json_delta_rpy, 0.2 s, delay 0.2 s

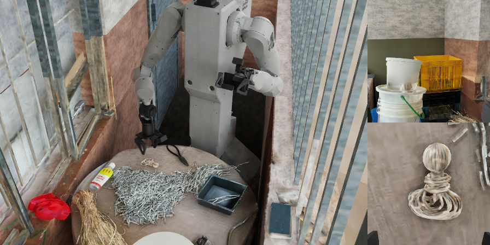R 401 -146 78, 13 7 -99, 97 -19 12, 81. L 363 226 508, 97 0 23, 0 -100 0, 89. Camera 1737 765 1336, -73 -39 -56, -47 88 0

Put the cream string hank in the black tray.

{"right": {"position": {"x": 5.5, "y": -2.8, "z": -19.4}, "rotation": {"roll": -1.2, "pitch": 2.3, "yaw": 0.1}, "grip": 0.91}}
